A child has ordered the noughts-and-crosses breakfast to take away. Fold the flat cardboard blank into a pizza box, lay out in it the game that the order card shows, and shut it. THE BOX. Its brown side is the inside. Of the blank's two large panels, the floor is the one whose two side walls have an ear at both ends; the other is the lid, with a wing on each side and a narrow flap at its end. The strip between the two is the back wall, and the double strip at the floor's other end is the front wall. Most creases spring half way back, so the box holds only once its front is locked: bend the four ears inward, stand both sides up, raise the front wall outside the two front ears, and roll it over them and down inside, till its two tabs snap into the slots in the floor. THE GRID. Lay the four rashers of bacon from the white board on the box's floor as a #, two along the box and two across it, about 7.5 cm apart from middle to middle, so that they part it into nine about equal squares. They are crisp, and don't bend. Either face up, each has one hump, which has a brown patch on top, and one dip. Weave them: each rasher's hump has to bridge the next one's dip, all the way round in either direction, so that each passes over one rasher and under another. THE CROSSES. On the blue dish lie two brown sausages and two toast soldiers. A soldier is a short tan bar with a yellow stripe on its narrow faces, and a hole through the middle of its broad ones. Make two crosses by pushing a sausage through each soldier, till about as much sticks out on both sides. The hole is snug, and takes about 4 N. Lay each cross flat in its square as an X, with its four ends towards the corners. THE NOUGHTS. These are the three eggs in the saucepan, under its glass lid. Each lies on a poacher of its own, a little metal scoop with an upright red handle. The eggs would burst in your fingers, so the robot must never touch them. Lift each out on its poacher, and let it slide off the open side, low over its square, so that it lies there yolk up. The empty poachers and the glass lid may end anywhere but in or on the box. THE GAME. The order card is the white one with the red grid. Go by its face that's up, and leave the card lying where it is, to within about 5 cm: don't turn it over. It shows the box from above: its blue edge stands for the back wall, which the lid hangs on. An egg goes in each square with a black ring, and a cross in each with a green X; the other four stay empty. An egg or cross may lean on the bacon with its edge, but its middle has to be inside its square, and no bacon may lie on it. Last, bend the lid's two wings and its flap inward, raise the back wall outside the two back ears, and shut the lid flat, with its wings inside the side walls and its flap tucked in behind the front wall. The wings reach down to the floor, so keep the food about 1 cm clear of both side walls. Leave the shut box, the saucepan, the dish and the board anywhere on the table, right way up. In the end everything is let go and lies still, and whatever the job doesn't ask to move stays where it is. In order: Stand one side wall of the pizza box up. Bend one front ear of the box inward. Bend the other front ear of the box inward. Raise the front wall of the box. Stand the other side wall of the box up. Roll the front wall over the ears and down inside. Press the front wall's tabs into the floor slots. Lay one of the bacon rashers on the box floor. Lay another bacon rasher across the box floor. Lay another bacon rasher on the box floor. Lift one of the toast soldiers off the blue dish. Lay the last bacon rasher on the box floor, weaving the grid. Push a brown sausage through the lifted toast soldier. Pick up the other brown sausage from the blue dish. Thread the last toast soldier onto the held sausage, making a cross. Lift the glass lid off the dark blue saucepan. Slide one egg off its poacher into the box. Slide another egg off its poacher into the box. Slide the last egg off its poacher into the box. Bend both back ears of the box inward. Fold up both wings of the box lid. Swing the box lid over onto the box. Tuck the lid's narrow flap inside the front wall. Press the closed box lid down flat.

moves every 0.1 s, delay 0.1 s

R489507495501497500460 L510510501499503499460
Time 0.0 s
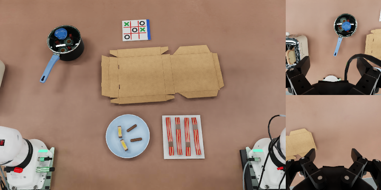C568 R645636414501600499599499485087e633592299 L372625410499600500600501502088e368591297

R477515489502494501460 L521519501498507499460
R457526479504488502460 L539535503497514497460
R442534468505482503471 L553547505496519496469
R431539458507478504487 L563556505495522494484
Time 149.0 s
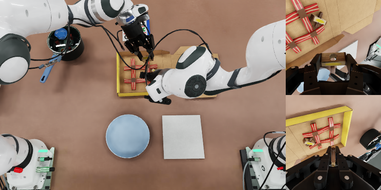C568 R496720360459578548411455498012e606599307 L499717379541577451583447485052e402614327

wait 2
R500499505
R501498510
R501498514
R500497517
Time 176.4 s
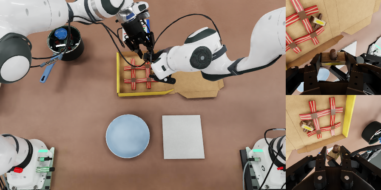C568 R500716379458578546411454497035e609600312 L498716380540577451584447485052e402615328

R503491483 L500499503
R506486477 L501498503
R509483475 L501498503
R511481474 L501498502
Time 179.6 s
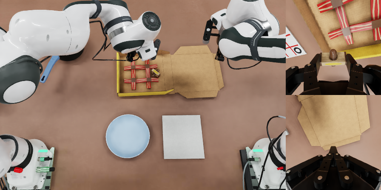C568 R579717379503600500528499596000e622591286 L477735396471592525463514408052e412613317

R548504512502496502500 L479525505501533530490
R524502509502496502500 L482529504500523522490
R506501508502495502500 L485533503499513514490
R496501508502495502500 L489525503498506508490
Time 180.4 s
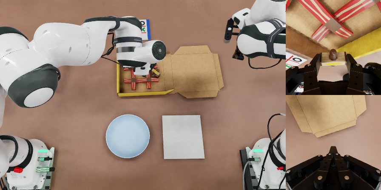C568 R595718381503600501527498596000e624590282 L470747398457581540434502425052e419620318

R495501504 L499501501498502502490
R496502502 L498502501
R497502502 L498502500
R498502501 L499502499
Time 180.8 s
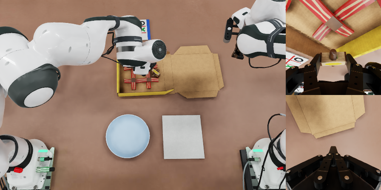C568 R594718382502600502524497597000e624590282 L470746399457581540432500426052e419620318

R498502501 L500502499
R499502502 L500501499
R499502502
R499502502
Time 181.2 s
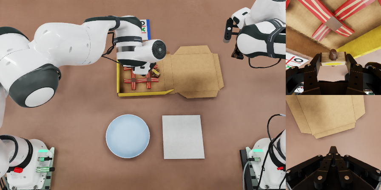C568 R594718382501600502524498597000e624590282 L470747399457581540432500427052e419620318

R499501502 L500500498
R498500502 L500500498
R499499502 L500500497
L500500498
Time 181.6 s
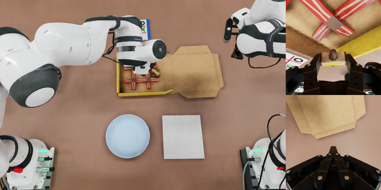C568 R594719382501600502524498597000e624590283 L470747399456581540432500426052e420620318

hold
hold
hold
hold
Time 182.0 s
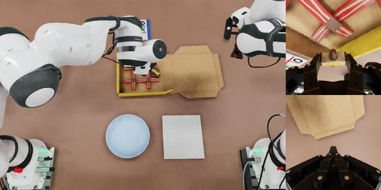C568 R594718382501600502524498597000e624590284 L470747399456581539433499426052e420620318

L500506500
L500512500
L500516500
L501518500
L502516501
L503513502
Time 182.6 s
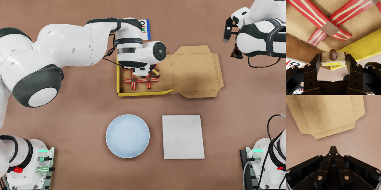C568 R594718382501600502524498597000e624590284 L469750398455581538433497426052e421622318

L504509503
L504506503502500498490
L504504503502500497490
L504503503502500497490
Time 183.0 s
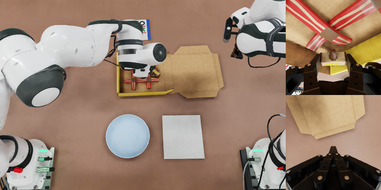C568 R594718382501600502524498597000e624590284 L469752398455581538432497426052e421623319

L503503503502500498490
L502503503502500498490
L502502502
L501502502
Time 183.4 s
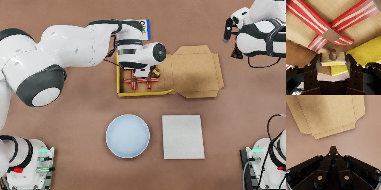C568 R594718382501600502524498597000e624590284 L470753398456581538433498426052e422623319

hold
hold
L499499501
hold
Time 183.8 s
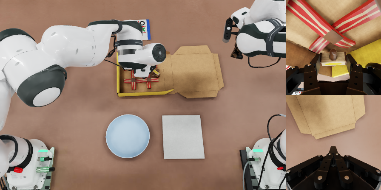C568 R594718382501600502524498597000e624590284 L470753398457581539433499426052e422624319

L499499500501500500514
L499499499500500500514
L499500499500500500514
L499500499500500500509
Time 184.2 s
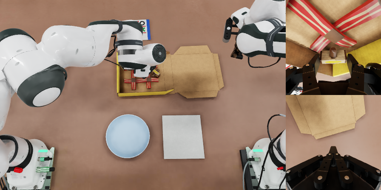C568 R594718382501600502524498597000e624590284 L470753399457581539433500426061e422624319

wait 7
L500493499
L500488499
L500477499
L499467499
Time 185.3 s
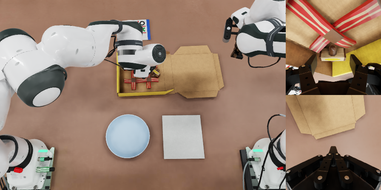C568 R594718382501600502524498597000e624590284 L470753399457581539433500426065e421623319

L485462502501493495500
L470461504502486490500
L453465506503476484519
L442471508504469479519
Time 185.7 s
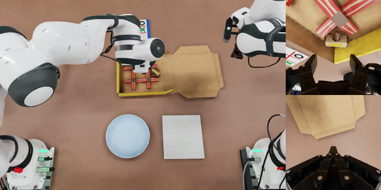C568 R594718382501600502524498597000e624590284 L467743402459582540441509420066e416617318

L438475507503465476519
L438477505503463475507
L440477504502462475500
L443477503502461476500
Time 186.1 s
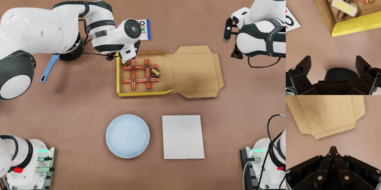C568 R594718382501600502524498597000e624590284 L451738408465588533471523407084e406609317

L445477503501461477500
L446477504500460477500
L447477505500460478500
L447476507499459479500
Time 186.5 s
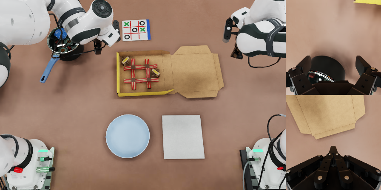C568 R594718382501600502524498597000e624590284 L431732412475594522522527406084e394602316

L448476508498459481500
L449476508498459482500
L450477509497458483500
L451477508496458483500
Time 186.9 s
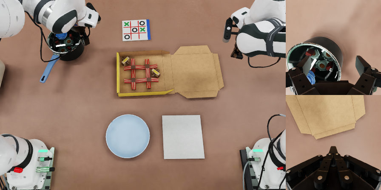C568 R594718382501600502524498597000e624590284 L413727417485598513563519425084e385599315

L451478508494458484500
L451478510493458485500
L461486510493466488500
L472494511494474491500
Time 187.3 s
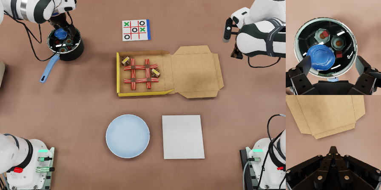C568 R594718382501600502524498597000e624590284 L398724419494600505588508453084e380598315

L490498508496485494500
L502500506497492495500
L509500506498496496500
L510500506498498497500
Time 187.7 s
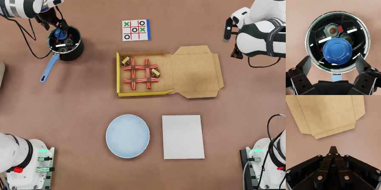C568 R594718382501600502524498597000e624590283 L391723420497600502595503468084e378598315

L509499506498498497500
L509499507498499497500
L508499506498499497500
L505499506
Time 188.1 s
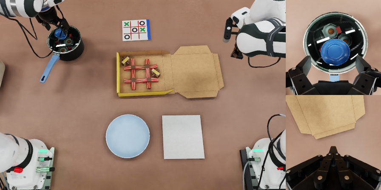C568 R594718382501600502524498597000e624590283 L392723420499600501595501470084e378598316

L502500504
hold
L498500500
L498499499
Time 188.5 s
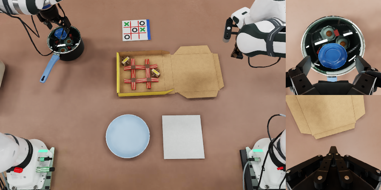C568 R594718382501600502524498597000e624590283 L393723422500600499595500470084e379599318

L498499498
L499499498
L500499498
L501499498
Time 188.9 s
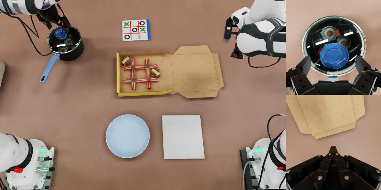C568 R594718382501600502524498597000e624590283 L393723422500600499595500470084e379599318

L501499498
L500499498
L500499498
L499499498
L499499498
L499499498
L499499498
L500499498
L500499498
L500507498
L501515498
L501519498
L501520501
L501519504
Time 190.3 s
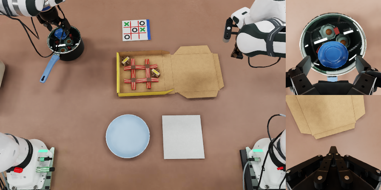C568 R594718382501600502524498597000e624590283 L393725420500600498595499470084e379599318

L501518506
L501516507
L501514507
L501511507
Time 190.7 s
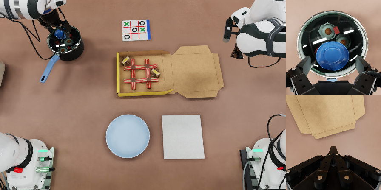C568 R594718382501600502524498597000e624590283 L393728420500600498595499470084e379600319

L501509506
L501508506
L501508506
L500508505
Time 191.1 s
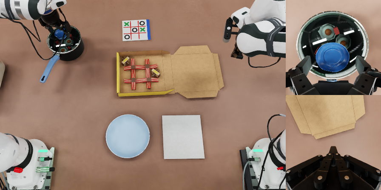C568 R594718382501600502524498597000e624590283 L393728420500600499595499470084e379600319

L500506504
L500504503501501501460
L501500502501500501460
L501498502500500500460
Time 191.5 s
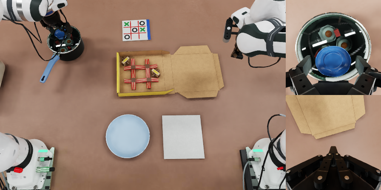C568 R594718382501600502524498597000e624590283 L393731421500600500595500469076e380601321

L500497501500500500460
L500497501500500500460
L500497501500500500460
L500497501500500500460
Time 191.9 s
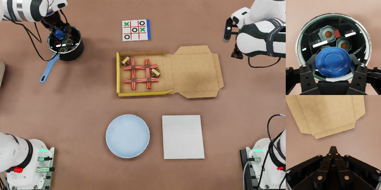C568 R594718382501600502524498597000e624590283 L393731421500600500595500469063e380601321

L500497501
L500497501
L500497501
L500498500
L500493500
L500488499
L499478499
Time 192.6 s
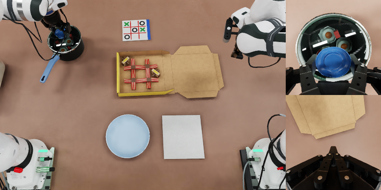C568 R594718382501600502524498597000e624590283 L393730422500600500595500469063e380601321

L499469498
L506469481
L513472464
L522482443
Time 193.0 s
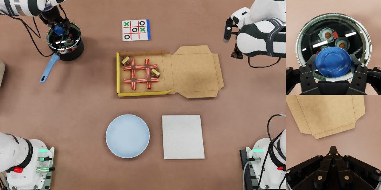C568 R594718382501600502524498597000e624590283 L395724422501600500595499469063e379599318

L529490426
L532496416
L533497414
L531500415503500502490
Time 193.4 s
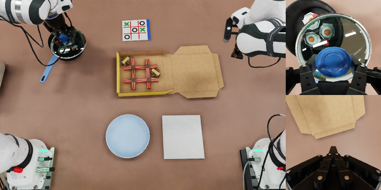C568 R594718382501600502524498597000e624590283 L405722405501600497595498469063e377594308

L529503417503500502490
L521521431503499501490
L514538445504499501490
L504546466503499501490
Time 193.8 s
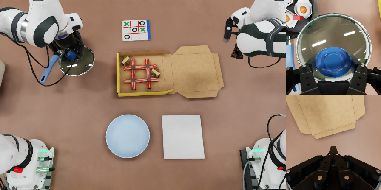C568 R594718382501600502524498597000e624590283 L415725384501600497595498468063e375591297

L498547480503499502490
L497533491
L499520497
L501510499
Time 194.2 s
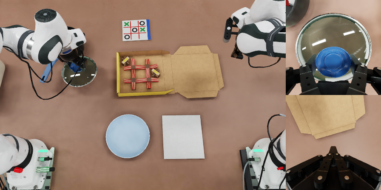C568 R594718382501600502524498597000e624590283 L415736378501600499595499469063e377592299

L501503499
L501501498
L500501497
L499501497
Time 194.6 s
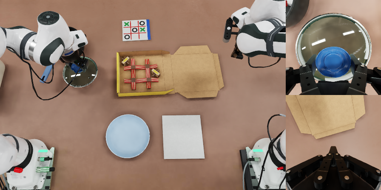C568 R594718382501600502524498597000e624590283 L416738378500600500595500469063e378592300

L498501497
L497500498
L498499499
L498499500
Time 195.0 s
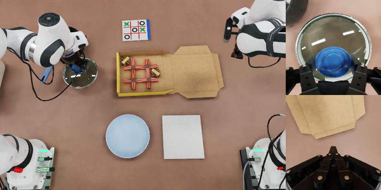C568 R594718382501600502524498597000e624590283 L416739377499600500595501469063e378592300

L499498500
hold
L500498499
L500498499
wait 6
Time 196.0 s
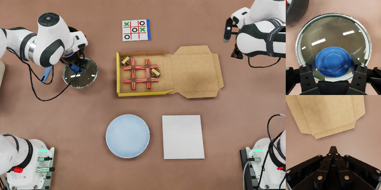C568 R594718382501600502524498597000e624590283 L416738378499600500595501469063e378592300

hold
hold
hold
hold
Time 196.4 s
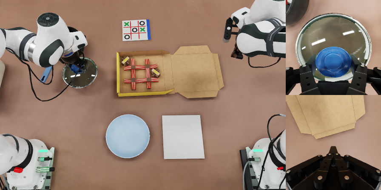C568 R594718382501600502524498597000e624590283 L416738377500600501595501469063e378592300

hold
L500512500
L500523500
L501529501
L501534503
L502533504
L503530505
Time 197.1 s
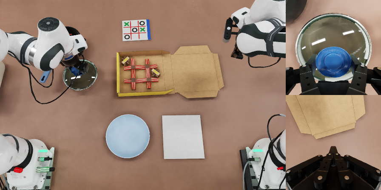C568 R594718382501600502524498597000e624590283 L415743376500600501595501469063e379593302

L503525505
L504521506
L504517506
L505514506
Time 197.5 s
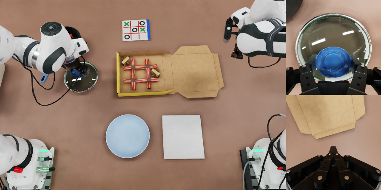C568 R594718382501600502524498597000e624590283 L415747376499600501595501469063e381594306

L505512506
L505511507
L505511507
L505511506
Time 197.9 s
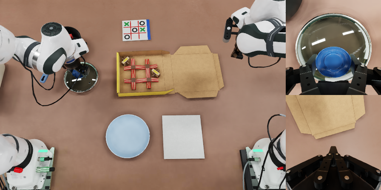C568 R594718382501600502524498597000e624590283 L415748376499600501595501469063e382595306

L505510506
L504508505
L504505504499500499521
L503502502499500499521
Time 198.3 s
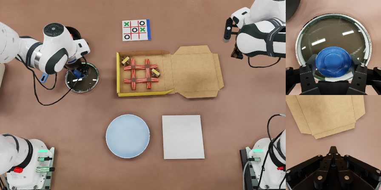C568 R594718382501600502524498597000e624590283 L415751377499600501595501469063e383596309

L501499501499500499521
L499498499500500499516
L497499497
L496499496
